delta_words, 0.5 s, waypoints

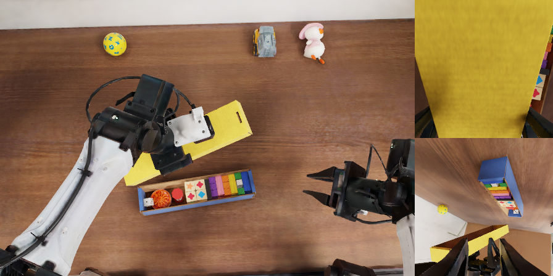R 210 704 176, -65 68 33, -27 20 -94, 30. L -58 717 266, 33 91 24, 35 11 -93, 73. Camera 896, 0 93 37, 100 0 0

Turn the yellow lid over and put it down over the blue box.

R right 9 up 1 near 47 tipnear 13 cw 10 tipright 2 open 1 L right 24 down 22 near 61 tipnear 3 cw 3 tipleft 22 close 5
